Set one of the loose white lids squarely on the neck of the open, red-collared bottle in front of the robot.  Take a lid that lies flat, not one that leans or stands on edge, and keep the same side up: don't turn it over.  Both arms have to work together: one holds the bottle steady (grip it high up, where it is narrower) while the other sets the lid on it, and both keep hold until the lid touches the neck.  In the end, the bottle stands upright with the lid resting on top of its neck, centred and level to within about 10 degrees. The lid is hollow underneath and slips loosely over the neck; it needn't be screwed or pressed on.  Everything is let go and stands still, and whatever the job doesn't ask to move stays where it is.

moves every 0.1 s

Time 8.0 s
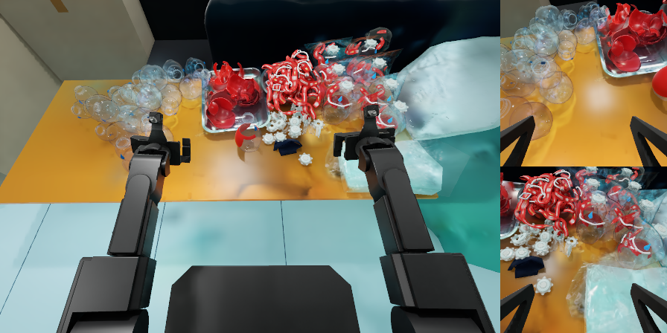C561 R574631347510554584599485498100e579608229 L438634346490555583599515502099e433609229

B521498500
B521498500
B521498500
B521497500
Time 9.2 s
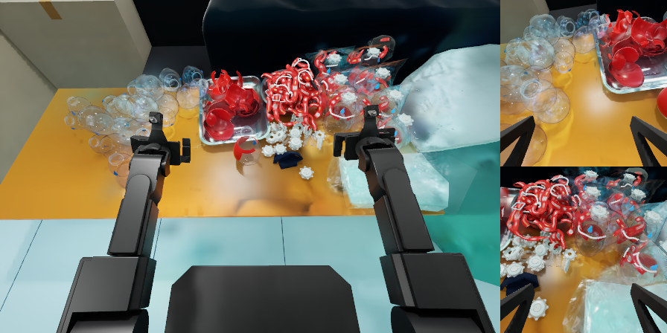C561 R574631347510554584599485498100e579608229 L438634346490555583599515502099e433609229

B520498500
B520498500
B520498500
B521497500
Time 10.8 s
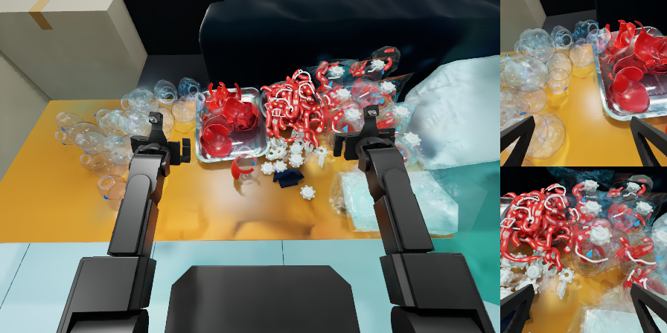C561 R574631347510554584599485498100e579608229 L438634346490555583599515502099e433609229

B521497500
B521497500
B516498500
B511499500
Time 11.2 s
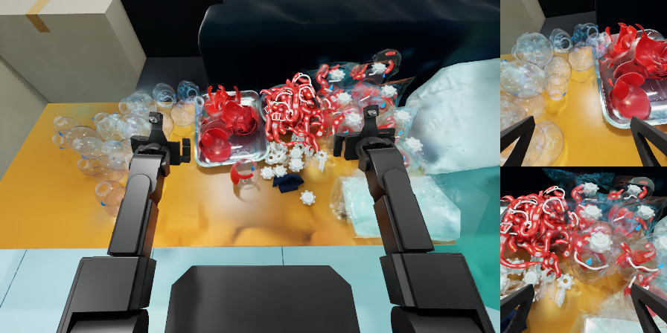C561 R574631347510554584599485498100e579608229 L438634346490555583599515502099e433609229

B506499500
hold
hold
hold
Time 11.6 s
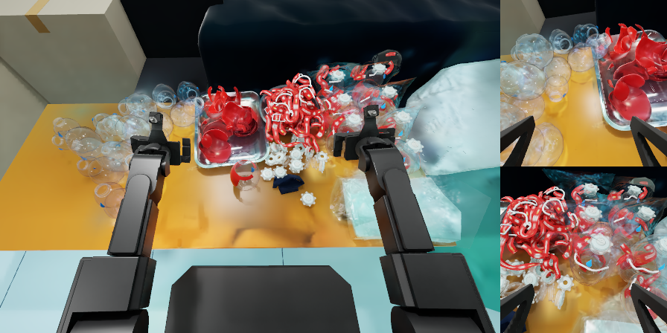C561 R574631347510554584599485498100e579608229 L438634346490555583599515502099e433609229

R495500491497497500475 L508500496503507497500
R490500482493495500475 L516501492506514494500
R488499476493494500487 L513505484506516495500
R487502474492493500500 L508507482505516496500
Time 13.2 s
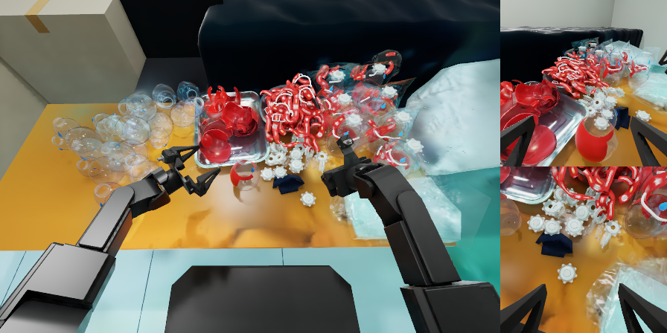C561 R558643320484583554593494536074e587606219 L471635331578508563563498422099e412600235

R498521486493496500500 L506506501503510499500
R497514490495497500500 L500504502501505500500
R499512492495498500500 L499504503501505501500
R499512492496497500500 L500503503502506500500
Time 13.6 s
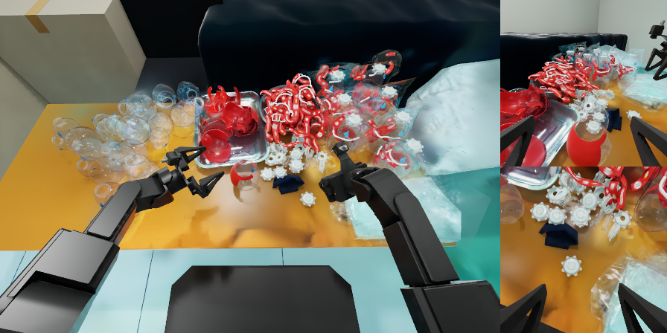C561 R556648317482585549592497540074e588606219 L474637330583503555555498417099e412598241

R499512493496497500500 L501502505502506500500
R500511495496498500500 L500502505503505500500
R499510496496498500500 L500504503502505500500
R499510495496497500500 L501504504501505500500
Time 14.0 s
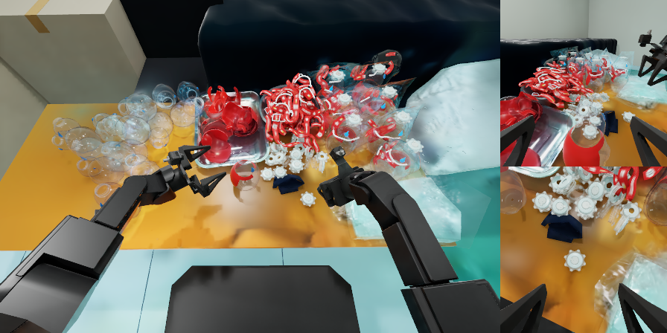C561 R556652315480587544591499542074e589606219 L476637331587499549549500413099e412597247

R499506497498498500500 L500502504501503501500
R501503500 L499500504
L500500502
hold
hold
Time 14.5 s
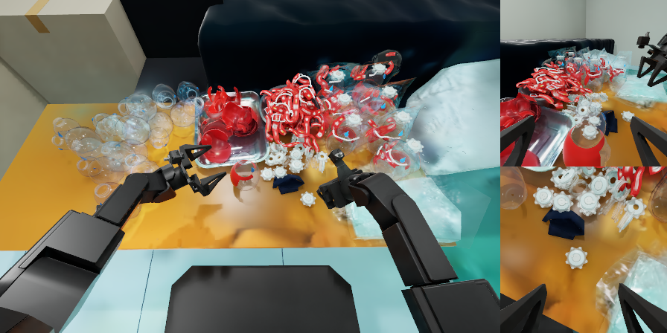C561 R556653314480588543590500543074e589606219 L476638331588499547547500412099e412596249

hold
L499499502
R500499502 L499498502
R500498502
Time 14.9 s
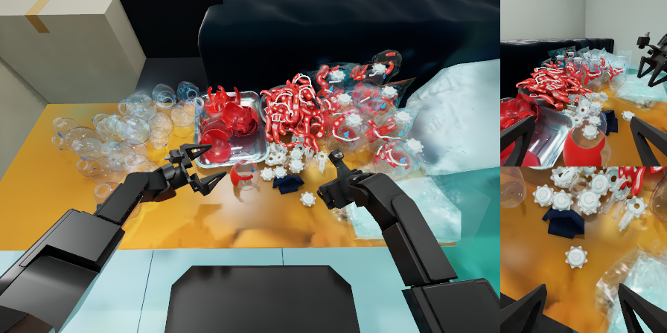C561 R556653314480588542590500544074e589605219 L476637332588499547547500412099e412596250

R500498502
hold
hold
R500507500e500507501 L499507500e499506501
R500514499e500514500 L499514500e499513501
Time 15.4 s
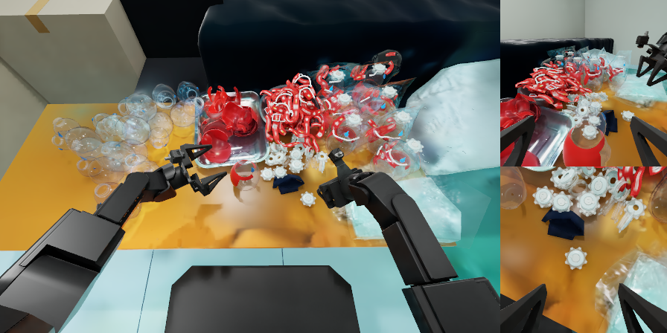C561 R556653315480588543590500544074e589606219 L477638331588500547547501412099e412596250

R500521499e500520500 L498520500e499520501
R500527499e500526500 L497526501e499526500
R500531500e500531501 L497531501e499530500
R500535499e500535500 L497535501e499534500
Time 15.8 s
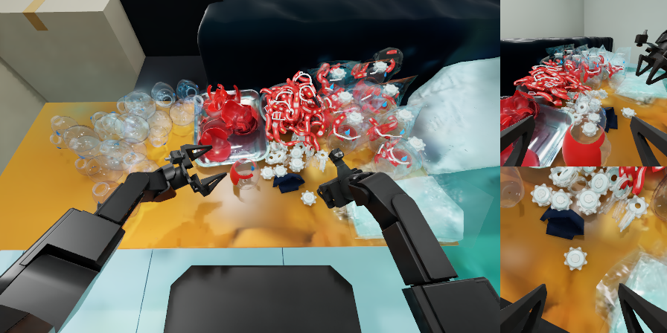C561 R556653315479588543590500544074e589605219 L476639331589500546546501411099e412596250

R500538499e500539500 L498537502e499538500
R500539499e500543500 L501537502e499542499
R500540500e501547500 L504535503e498546498
R499534500e501545500 L509528504500499497500e497544498
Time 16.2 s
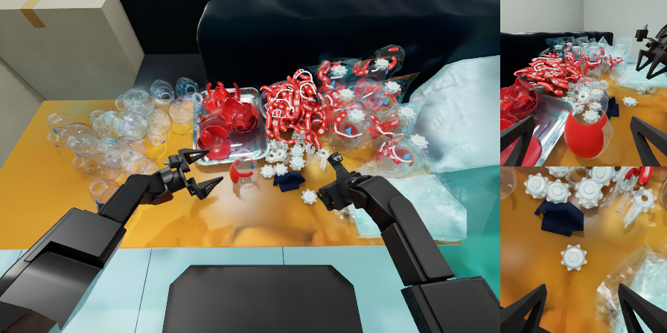C561 R556657314479588542590500544074e589605219 L474643331589503546546502411099e413596251

R498527500e501542500 L509523503500499497500e495541497
R498522501e502540500 L508519503501499497500e493538496
R498520502e502538500 L507517502501500497500e493536496
R498519502e502536500 L506518500e493534496
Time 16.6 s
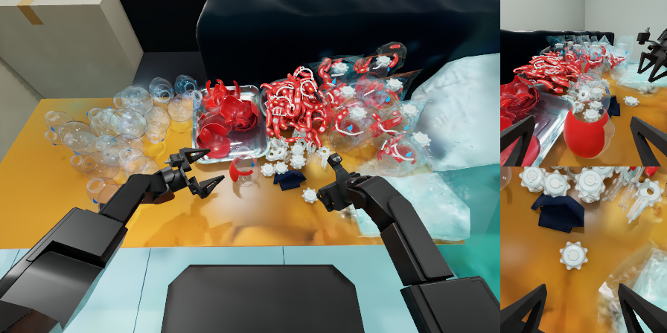C561 R556657314480589541590500544074e589606220 L475642332588502547547501411099e414596251

R498518502e502534500 L504517501e493532496
R498518502e502532500 L503519500e494531496
R498519502e501530500 L502521498e494529496
R499519501e501528500 L499522498e494527496
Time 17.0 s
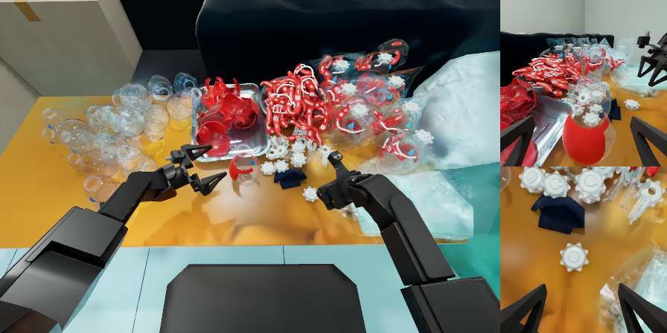C561 R556655314480589542590500544074e589606220 L476639332589500546546501411099e413596251

R499519501e501526500 L498522497e494525496
R499518501e501524500 L498522497e496524496
R499519500e500523500 L499522496e497523496
R499518500e500521500 L499522496e498521496
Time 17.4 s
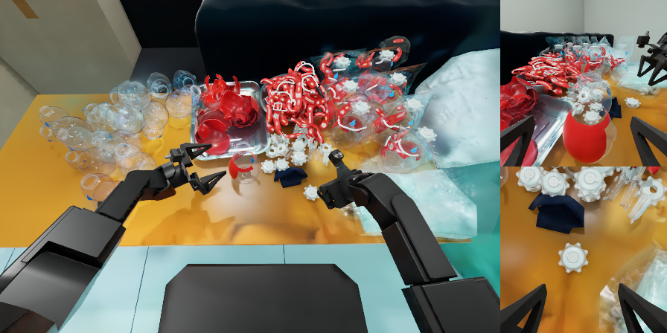C561 R556654314480588542590500544074e589605220 L476638333589500546546501411099e412595251

R499516500e500519500 L498519496e498519496
R499514500e500517500 L498518496e498517496
R499512500e500515500 L498516497e498515496
R499510500e500513500 L498513497e498513497
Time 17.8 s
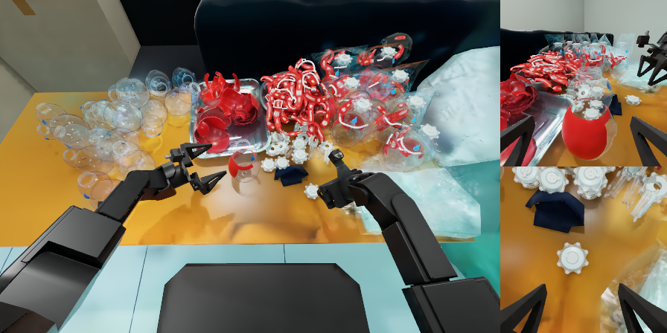C561 R556654315479588542590500544074e589605220 L476638333589500546546501411099e412595251

R499508500e499510500 L498511497e498510496
R499507500e499507500 L498508496e498507496
R500504499e499504500 L498505497e498505496
R500503499e499503500 L499502497e498504496
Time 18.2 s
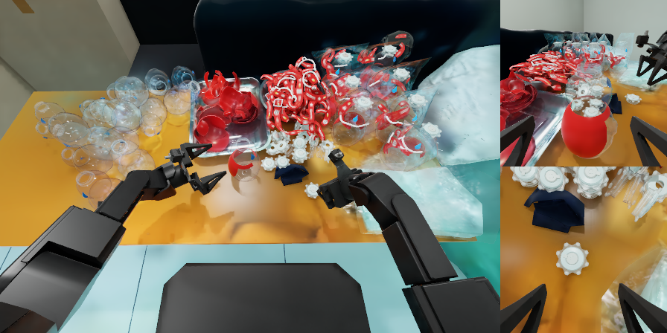C561 R556653315479588542590500544074e589605220 L476638332589500546546502411099e412595251

R500503499e499503500 L499502497e498503496
R500503499 L499503497
R500503499 L498503497
R500503499 L498502499
R500502499 L499502498
R500502499 L499503498
R500502499 L499503498
R500502499 L499504498
L499503498
L499502499
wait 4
R492509505 L513501504
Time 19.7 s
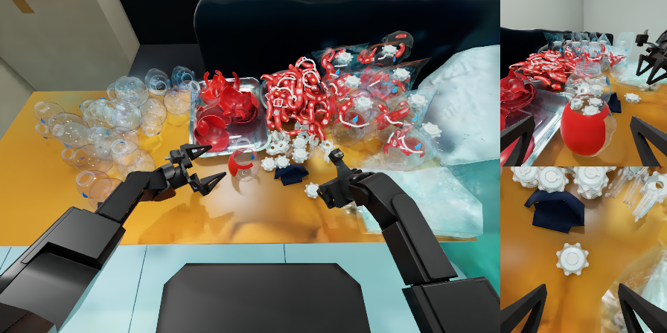C561 R556654315480588543590500544074e589606220 L476639332589501546546502411099e413596251

R484517510 L525502508
R480524511498499500500 L536499512
R483522512 L544497513500501497500
R492517509 L538493514501501497500
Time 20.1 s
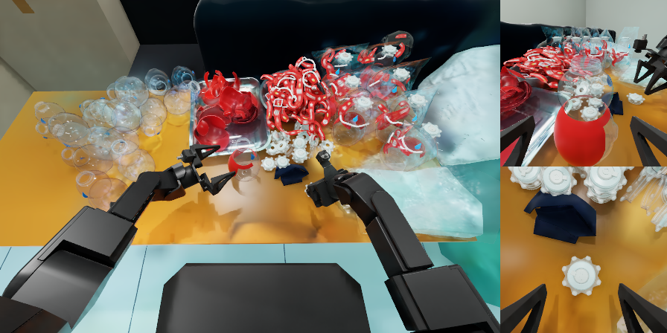C561 R550661318479588542590500544074e585607224 L483641334588502547547500412099e417597252

R497517505499499500500 L530492514502501498500
R497516504 L525495513
R498514505 L527495511
R497511505 L527494510501502498500
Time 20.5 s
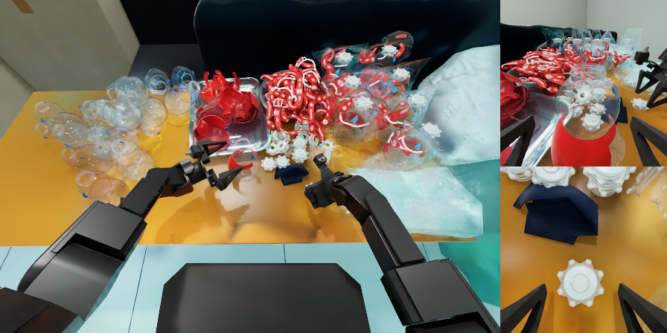C561 R550666319479588542590501544074e584607226 L488640337588501548548500412099e421598255

R496509504 L525494509501502498500
R497508504 L522494509
R498507504 L522494509
R498507504 L523494508
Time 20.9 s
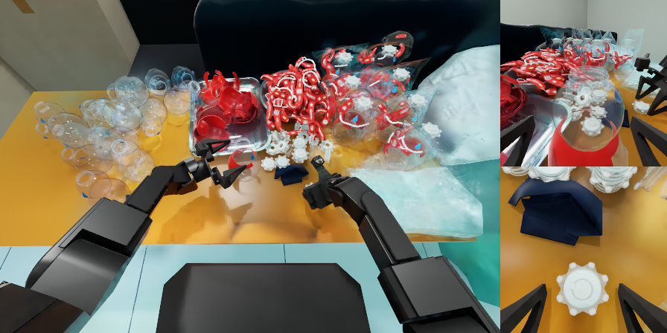C561 R549669319479588542590501544074e583607227 L490640338588501548548500412099e423598257

R499507504 L524494508502502499500
R498505503 L521494507502502499500
R498502503 L518493506
R498500504 L516493505
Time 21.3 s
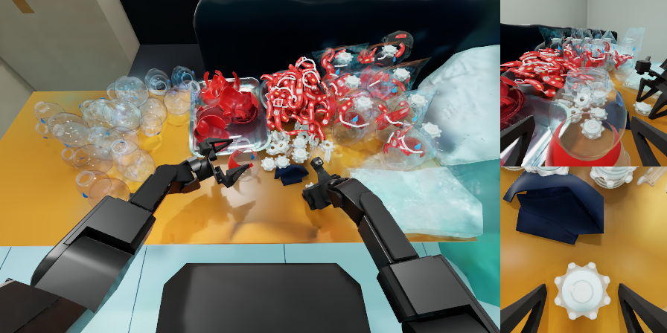C561 R549671319479589541590501544074e583607228 L492641339588502548548500412099e424598258

R499499504 L516493505
R499500503 L516493505
L516493505
L513494504
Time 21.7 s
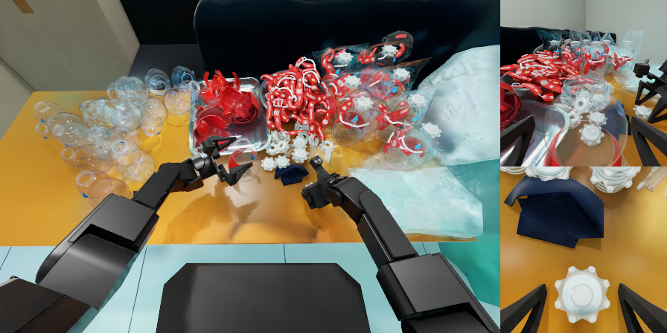C561 R549670320479588542589500545074e583607229 L495639340588500547547501412099e425598259

L506498502
hold
hold
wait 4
R500501501501499500462 L501501500500500500469
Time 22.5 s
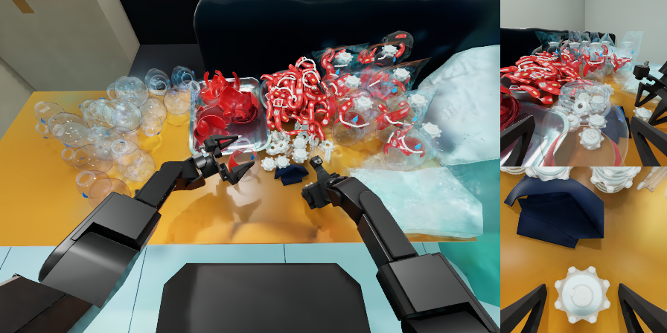C561 R548670320479588542589500545067e583607229 L496639340588500547547501412093e426598259

R500501500500499500462 L500501500500500500469
R502501500500500499475 L500500500500500500482
R502501500500500500488
R501501500500500500488
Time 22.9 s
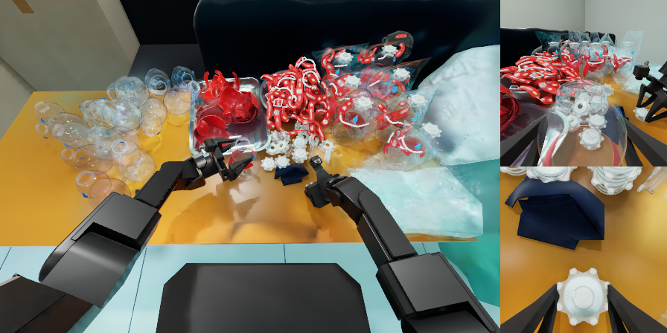C561 R548670321479588542589500545048e583607229 L496639340588500547547501412073e426598259

R501501500500500500488
L499501500500500500506
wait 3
R497478500500498500490
R494456500500496500490
R486441504504495501490
R483441504504495501490
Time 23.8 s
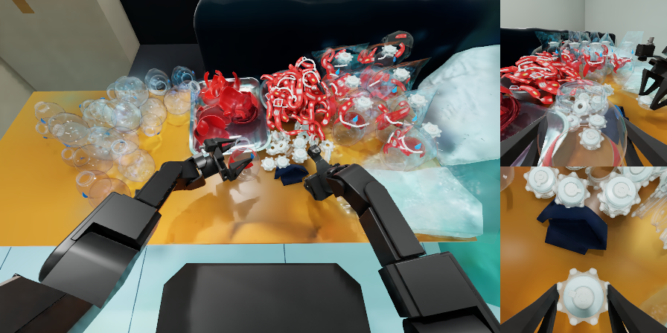C561 R545656321478590538586500551048e583607229 L496639340588500547547501412073e426598259

R476445502503495501490
R472447503503495501490
R460448505503495503490
R454448509504494503490
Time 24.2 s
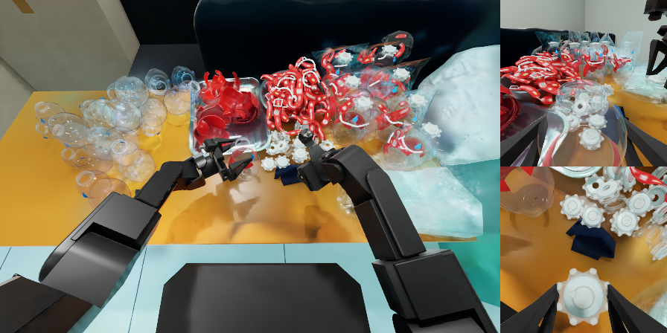C561 R535638320476590536583499556048e579608232 L496639340588500547547501412073e426598259

R450453509503494503490
R449459508503494503490
R452470509503494502490e479499527
R458479509502495502490e484497526
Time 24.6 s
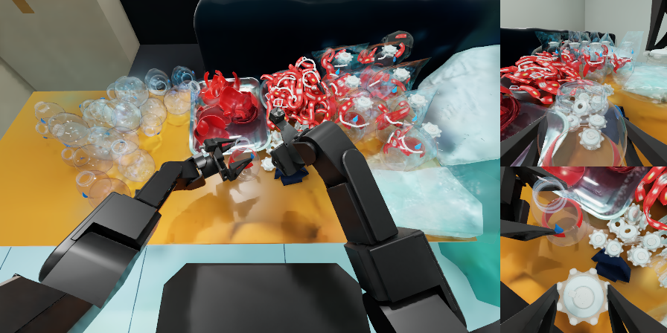C561 R517624324471588536579500562048e570608242 L496639340588500547547501412073e426598259

R466487507501496500490
R477493504
R478500504500497500490
R484504507e501495517
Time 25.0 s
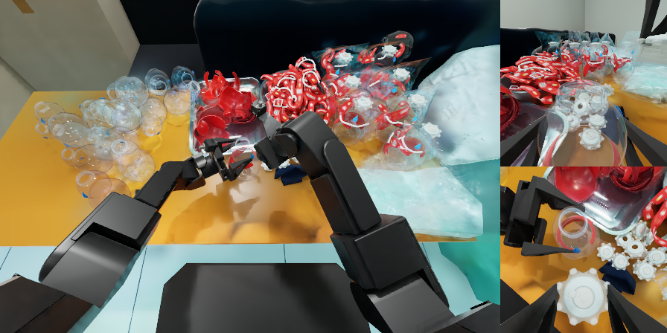C561 R508621326470588536577500564048e566607248 L496639340588500547547501412073e426598259

R484504509499498500490e502494520
R486503506500497499490
R494505506
R492505503499499500490
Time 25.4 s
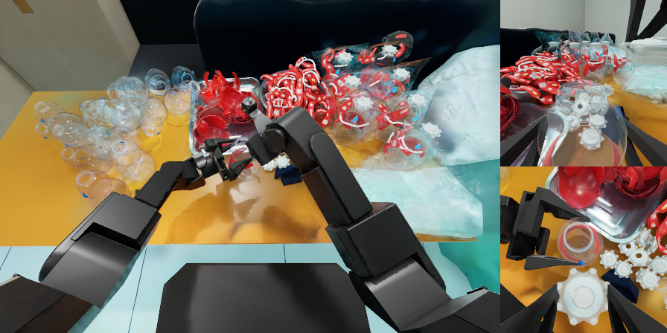C561 R504622329470589535575500566048e566605253 L496639340588500547547501412073e426598259

R491502504e504495512
R490501504e506495514
R493502503500497499490
R498505503
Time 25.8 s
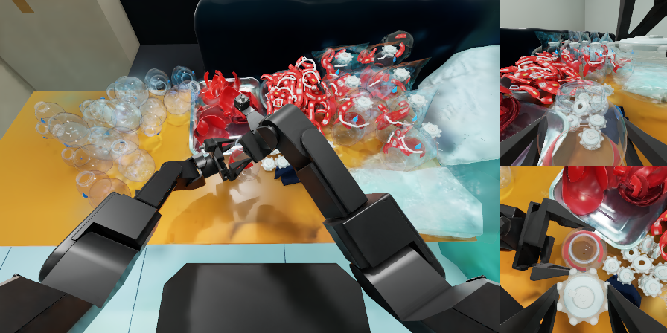C561 R500622331469588535575500566048e566603257 L496639340588500547547501412073e426598259

R499504502
R499502501
hold
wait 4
R494501505
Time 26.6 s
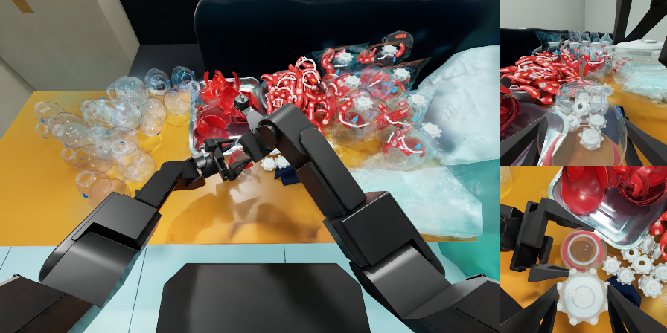C561 R500622331469589535575500567048e566603258 L496639340588500547547501412073e426598259

R489501510
R485501512
R484501512e494492518
R487504509e498492517
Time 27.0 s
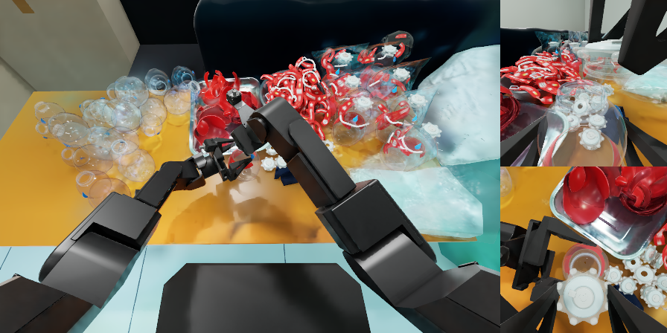C561 R494622336468588535574501567048e563601263 L496639340588500547547501412073e426598259

R491504509
R496506507
R495507504
R494506501
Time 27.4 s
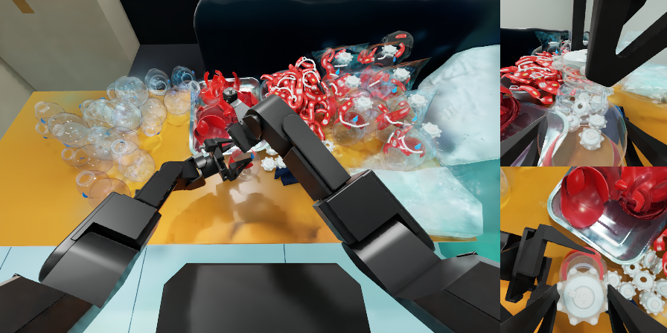C561 R493624338469589535574500567048e563599267 L496639340588500547547501412073e426598259

R495506500e505497507
R499508500e508496507
R504509501
R507510501
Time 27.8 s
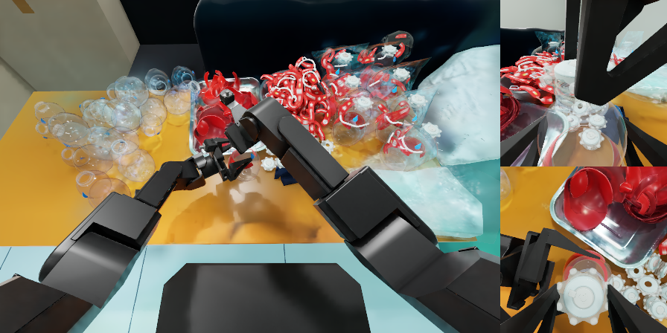C561 R491625339468588535574500567048e564598269 L496639340588500547547501412073e426598259

R503510499
R502511499
R503513500e506499502
R504511499e507498503
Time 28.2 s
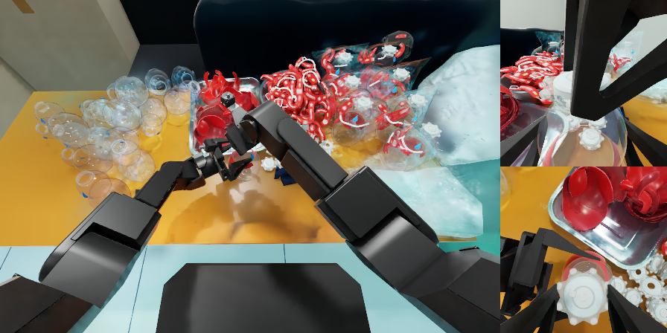C561 R491628339468588535575501567048e564597269 L496639340588500547547501412073e426598259

R505510499
R502508500
R502507500
R503505500
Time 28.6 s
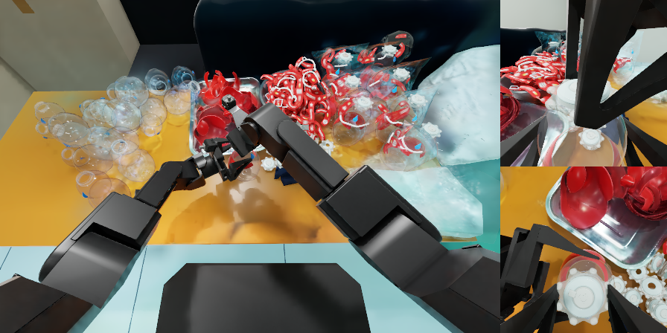C561 R492630339469588535574500567048e565597270 L496639340588500547547501412073e426598259

R502504500
R502503500
R502503500
R502503500
R502503499
R502502500
R502502500
R502502500
R501502500
R501502499
R501502499
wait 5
R500501500500500500533 L500501500500500500527
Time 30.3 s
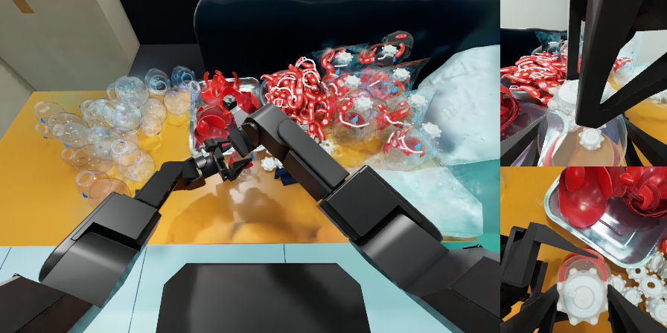C561 R492630339469588535575500567051e566597270 L496639340588500547547501412077e426598259

R500501500501500500533 L500501500500500500527
R499501500501500500525 L500501500500500500518
R498500499500500500506
R498500500
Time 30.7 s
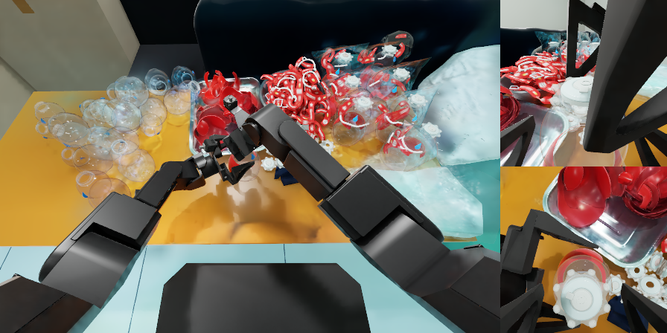C561 R493630339469588535575500567080e566597269 L496639340588500547547501412099e426598259

R497500500
R498500500
R503493494502500502500 L493500496
R508486489504500504500 L486500492
R516484482505500505500 L473500485
R524489478505500505500 L461504479
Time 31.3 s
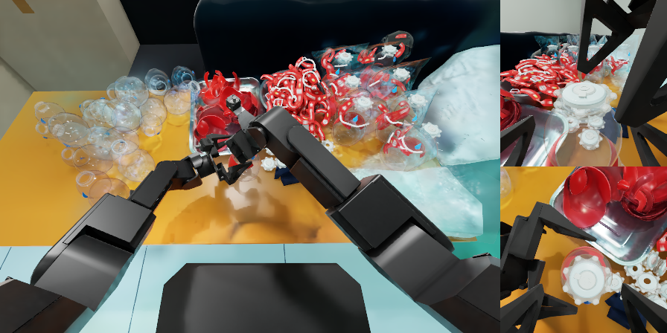C561 R495626335465585539574499568080e570599265 L492637338589499545545502411099e423598257

R524488479505501506500 L457507477
R516490485503501505500 L469504484
R512492487503501504500 L476500488
R512494489503501504500 L479499488
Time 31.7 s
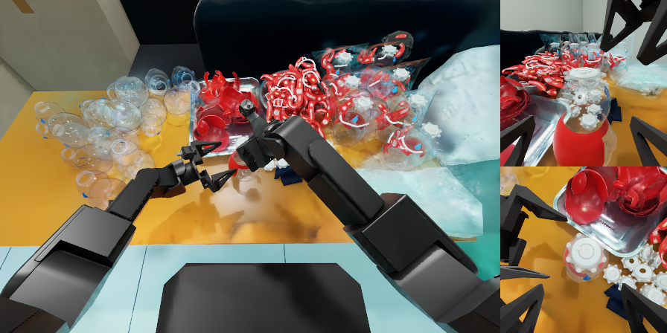C561 R500622329461581544574499568080e577601258 L483636333589500546546502411099e416597252

R515498488502501503500 L476503487
R514500490502501502500 L477505487
R510498492502501503500 L482504490
R509498493 L485503491
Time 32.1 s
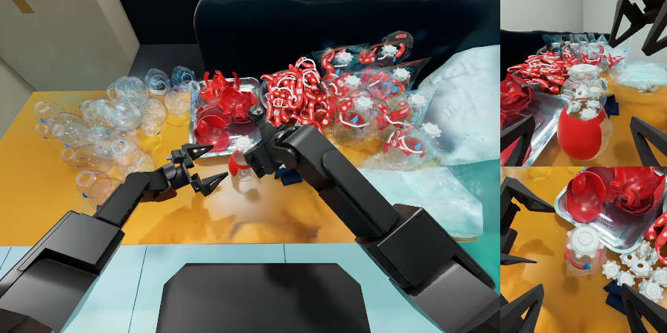C561 R504621326459579546574499567080e582602253 L478636331589500546546502411099e412596249

R510500494 L486503492
R508499495501501502500 L485504491
R508500495 L485504491
R509501493 L485504491
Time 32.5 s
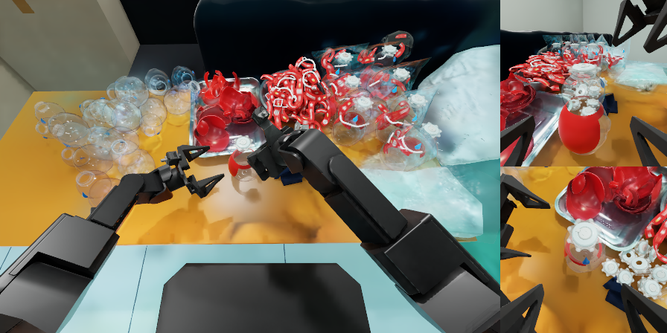C561 R506620324458577547574499567080e583602251 L475636329589500546546502411099e410595247

R507501496 L488504493
R506501498 L490504494
R505502499 L492504495
R505502499 L492505495
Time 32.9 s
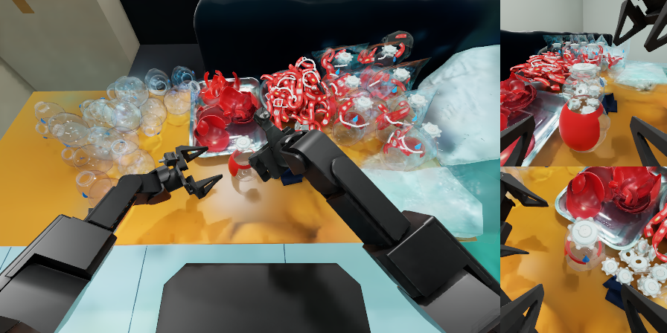C561 R506620323458577548574499567080e584602250 L474636329589500546546502411099e409595247

R505502499 L492505495
R504502499 L492505495
R503502499 L494504496
R501501499 L497502498
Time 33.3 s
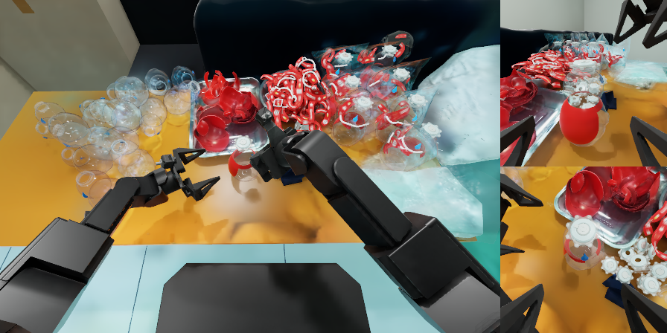C561 R507620323458577547574500567080e584602249 L472637327589501546546501411099e409595245

hold
hold
hold
hold
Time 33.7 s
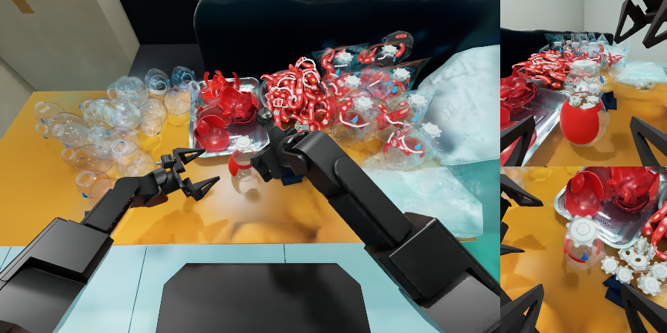C561 R507620323458577548575500567080e585602249 L472637328589501546546501411099e408595245

hold
hold
hold
hold
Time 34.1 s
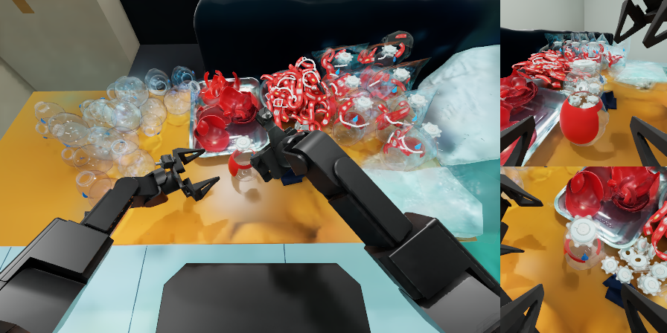C561 R507620323458577548575500567080e585602249 L472637327589501546546501411099e408595245

hold
hold
hold
hold
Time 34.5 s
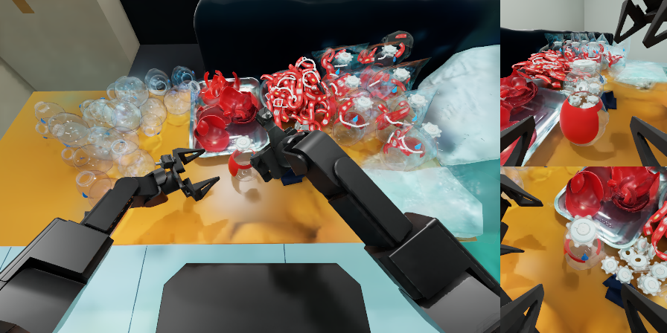C561 R507620323458577548575500567080e585602249 L472637327589501546546501411099e408595245

hold
hold
hold
hold
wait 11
done
